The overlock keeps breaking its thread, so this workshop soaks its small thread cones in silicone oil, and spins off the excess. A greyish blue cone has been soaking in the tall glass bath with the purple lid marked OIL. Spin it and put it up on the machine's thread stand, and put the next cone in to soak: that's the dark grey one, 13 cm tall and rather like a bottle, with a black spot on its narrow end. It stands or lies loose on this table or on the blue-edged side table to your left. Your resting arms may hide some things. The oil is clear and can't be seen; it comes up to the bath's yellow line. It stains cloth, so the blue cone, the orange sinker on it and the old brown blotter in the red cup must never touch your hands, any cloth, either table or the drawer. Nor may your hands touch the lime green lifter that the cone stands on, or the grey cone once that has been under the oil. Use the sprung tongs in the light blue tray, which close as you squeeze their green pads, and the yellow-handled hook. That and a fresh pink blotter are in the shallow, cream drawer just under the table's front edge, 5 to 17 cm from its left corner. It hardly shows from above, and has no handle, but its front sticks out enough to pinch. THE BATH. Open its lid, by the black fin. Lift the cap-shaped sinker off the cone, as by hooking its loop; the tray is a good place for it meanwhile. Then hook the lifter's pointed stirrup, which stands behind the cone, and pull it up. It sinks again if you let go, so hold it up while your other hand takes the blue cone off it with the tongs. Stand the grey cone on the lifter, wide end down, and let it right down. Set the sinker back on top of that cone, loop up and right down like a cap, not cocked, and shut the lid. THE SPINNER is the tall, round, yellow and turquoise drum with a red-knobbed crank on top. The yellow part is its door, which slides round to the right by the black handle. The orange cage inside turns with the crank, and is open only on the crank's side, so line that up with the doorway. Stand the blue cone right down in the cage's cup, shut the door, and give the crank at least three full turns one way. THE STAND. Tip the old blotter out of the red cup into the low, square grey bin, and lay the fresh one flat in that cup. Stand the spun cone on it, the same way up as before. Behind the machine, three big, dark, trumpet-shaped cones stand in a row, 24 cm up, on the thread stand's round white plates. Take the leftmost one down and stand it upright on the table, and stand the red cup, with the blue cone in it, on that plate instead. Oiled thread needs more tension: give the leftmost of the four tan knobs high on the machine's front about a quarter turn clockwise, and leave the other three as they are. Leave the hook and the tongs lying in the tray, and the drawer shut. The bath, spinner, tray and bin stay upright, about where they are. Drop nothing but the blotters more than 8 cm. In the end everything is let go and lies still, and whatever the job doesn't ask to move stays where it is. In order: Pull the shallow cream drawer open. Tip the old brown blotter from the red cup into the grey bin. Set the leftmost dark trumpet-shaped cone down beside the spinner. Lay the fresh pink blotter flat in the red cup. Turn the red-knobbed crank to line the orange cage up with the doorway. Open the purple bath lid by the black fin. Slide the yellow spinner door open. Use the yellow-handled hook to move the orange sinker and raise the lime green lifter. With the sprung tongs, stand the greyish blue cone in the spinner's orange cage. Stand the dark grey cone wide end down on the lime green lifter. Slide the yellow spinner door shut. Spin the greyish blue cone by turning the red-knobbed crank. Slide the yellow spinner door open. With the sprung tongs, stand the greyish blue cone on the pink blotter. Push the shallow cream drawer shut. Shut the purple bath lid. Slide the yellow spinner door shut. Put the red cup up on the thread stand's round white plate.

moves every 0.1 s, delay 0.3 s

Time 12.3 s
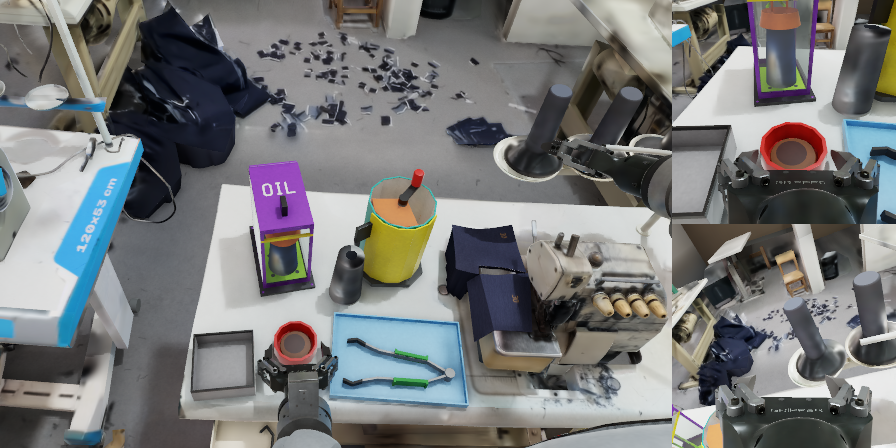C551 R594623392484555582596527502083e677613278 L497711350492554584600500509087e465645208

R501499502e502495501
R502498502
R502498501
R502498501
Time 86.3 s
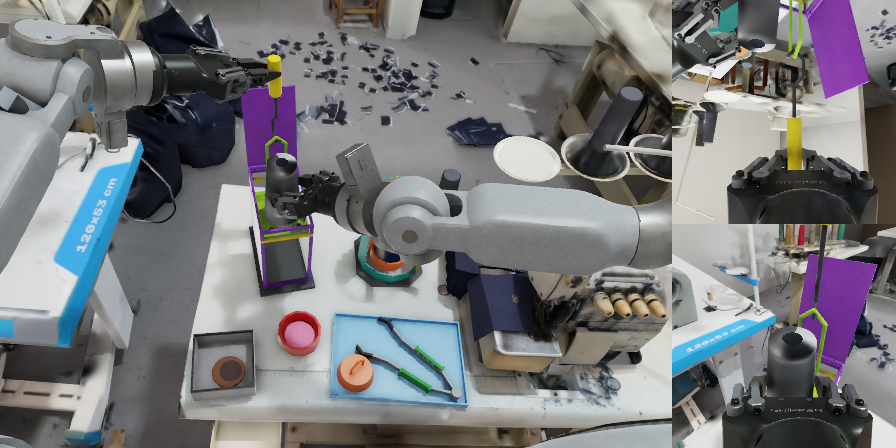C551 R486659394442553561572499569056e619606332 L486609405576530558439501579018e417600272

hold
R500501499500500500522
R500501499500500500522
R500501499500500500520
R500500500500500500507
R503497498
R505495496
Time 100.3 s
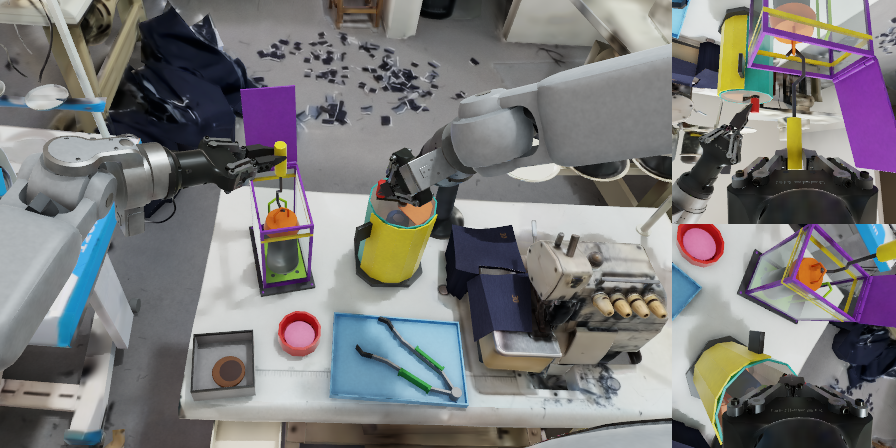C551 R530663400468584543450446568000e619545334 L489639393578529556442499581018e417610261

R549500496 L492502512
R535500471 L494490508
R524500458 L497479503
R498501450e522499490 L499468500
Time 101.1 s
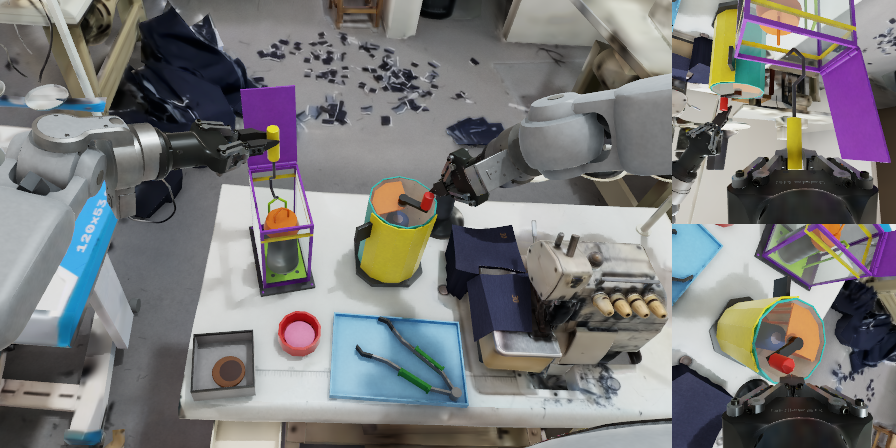C551 R552663397470584545451446568000e638546329 L485632397578529556442501581018e418609264

R458500526 L501502498
R480499543 L501502498
R496498549 L501502498
R523499546 L500502498
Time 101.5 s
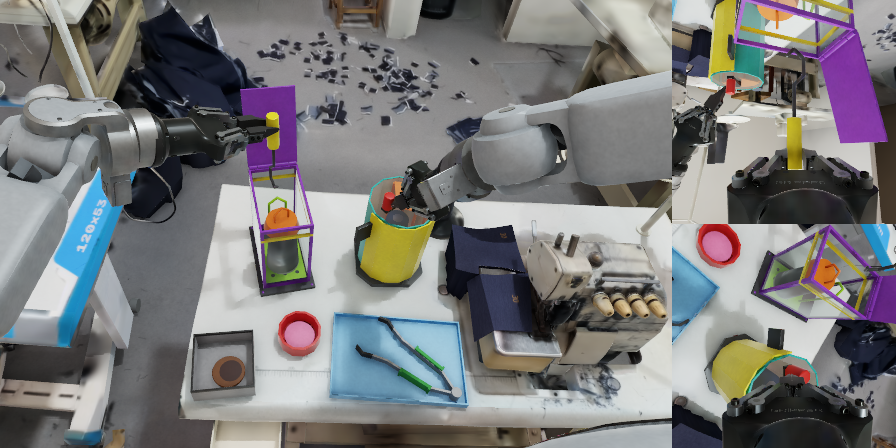C551 R534663392468584544450446568000e629549334 L485628397578529556442500581018e417608264

R538500536e521513497 L500502499
R549501512e538509491
R548501492
R532501468
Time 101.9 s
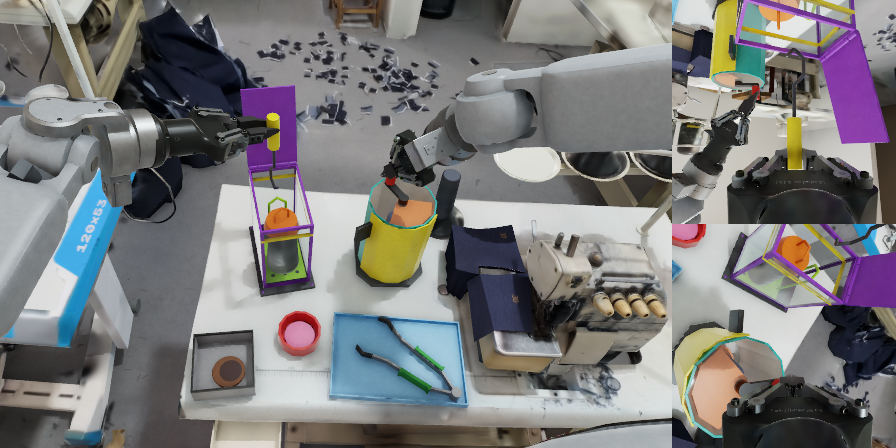C551 R535663409468584544450446567000e624551335 L486628397578529556442500581018e417608264

R521500456
R495500450
R479500453e505504498
R458500468e486508509
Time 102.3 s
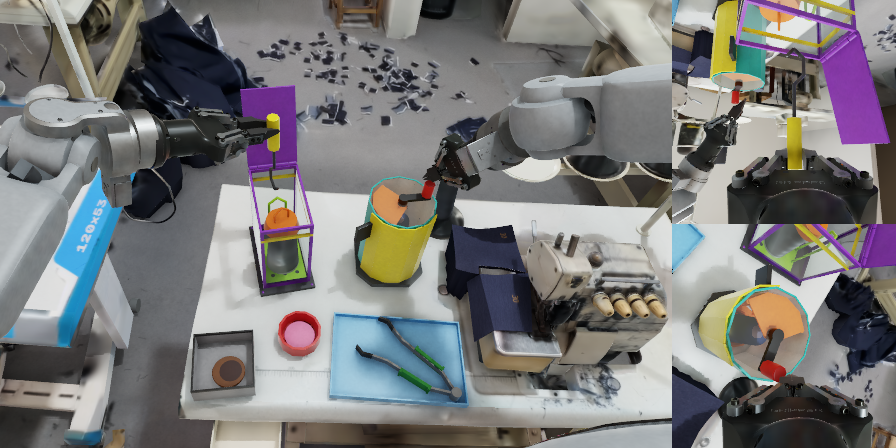C551 R552663405469584545451445568000e638552331 L486628397578529555442500581018e417608264

R449501483
R452500508
R460499528
R483499545
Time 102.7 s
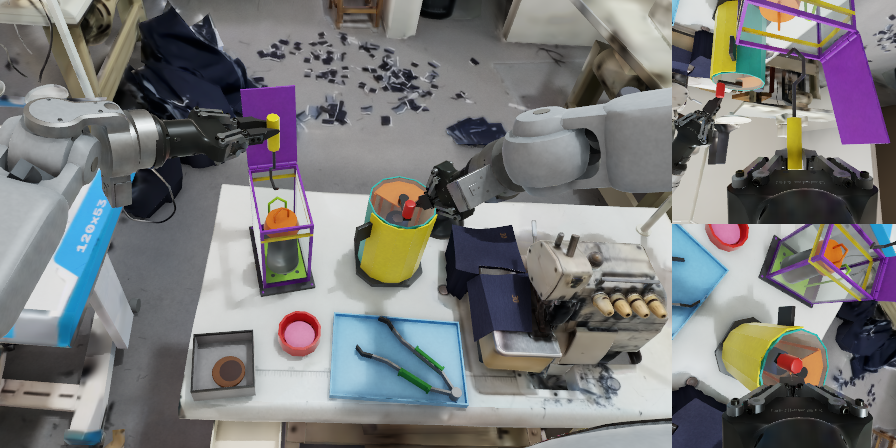C551 R543663391469584544451446568000e639553331 L486628397578529555442500581018e417608264

R499499550
R525499544
R540500533
R549501509e536505489
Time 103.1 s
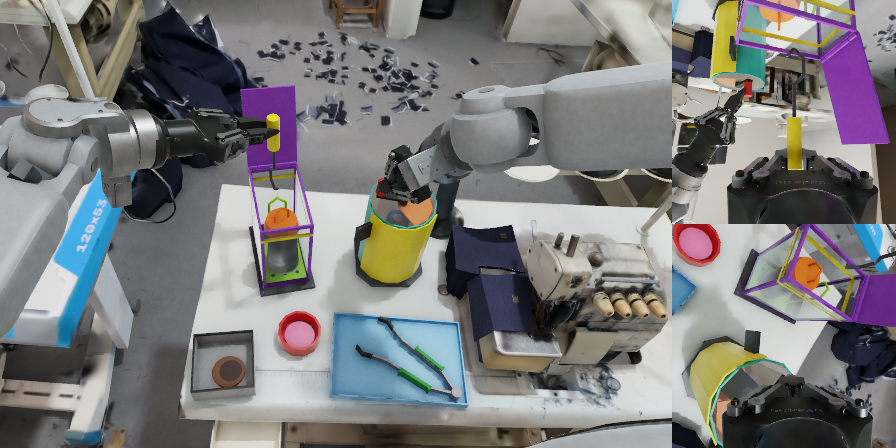C551 R530663401468584543450446568000e627555336 L486629397578529555442500581018e417608264

R550499492e545503483
R531501466
R517501453
R496500454
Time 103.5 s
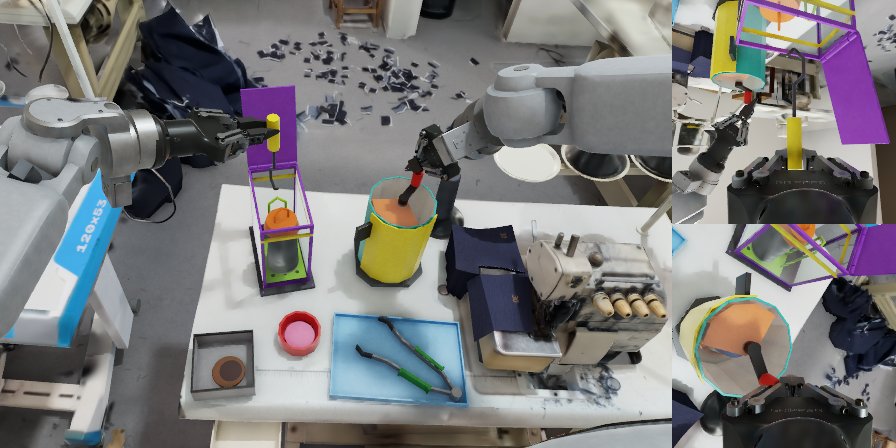C551 R546662411469584545451445568000e634556333 L486629397578529555442500581018e417608264

R484501462
R477499474
R476499483
R483500492
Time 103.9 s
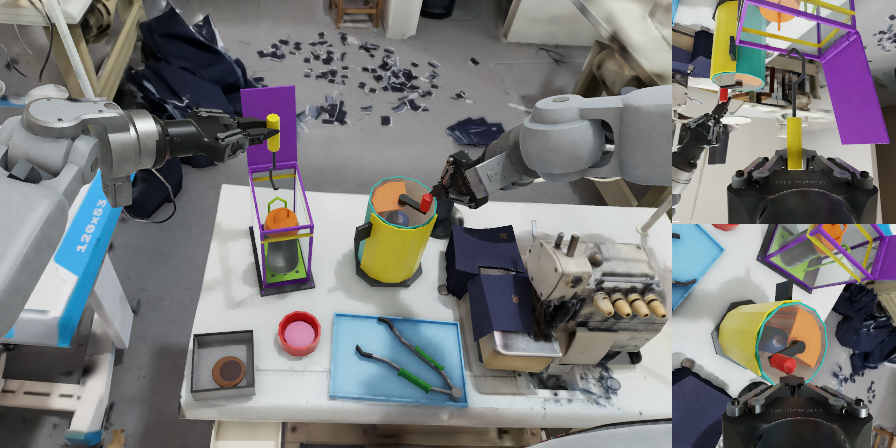C551 R552663396469584545451446568000e645556328 L486629397578529555442500581018e417608264

R488501495
R494500498
R496500499
hold
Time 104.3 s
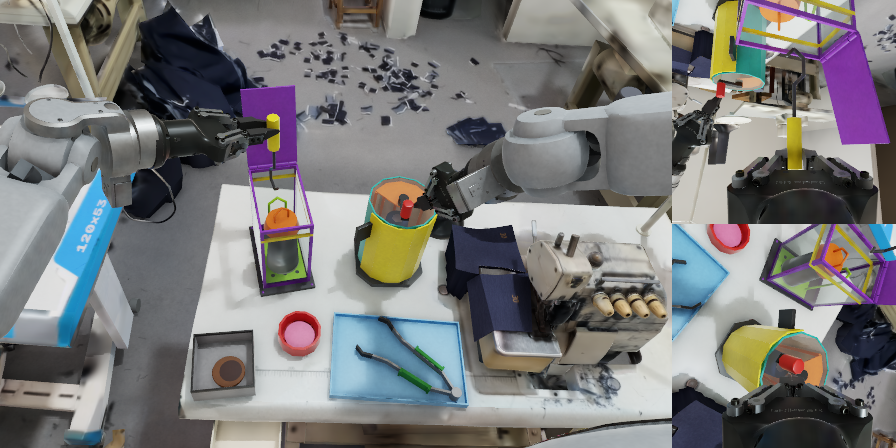C551 R545663390469584544451446568000e642556330 L486629397578529555442500581018e417608264

hold
hold
hold
hold
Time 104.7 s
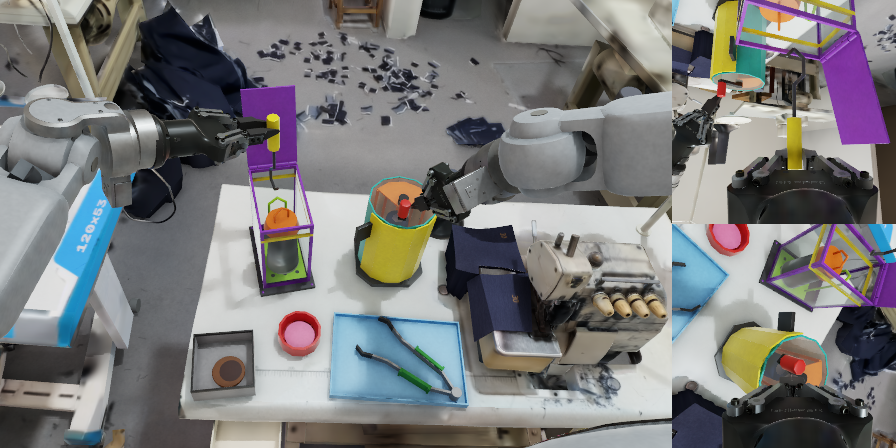C551 R544663390469584544451446568000e642556330 L486629397578529555442500581018e417608264

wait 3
R503494500
R506488500
R505477499
R501471497
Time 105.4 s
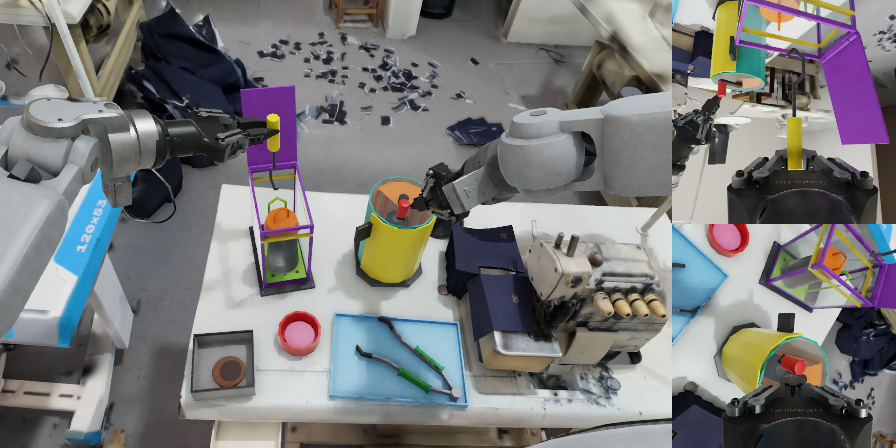C551 R544663390468584544451446568000e642555330 L486629397578529555442500581018e417608264

R485478493499501500500
R471488490497502501500
R459503492
R457514500e461507518
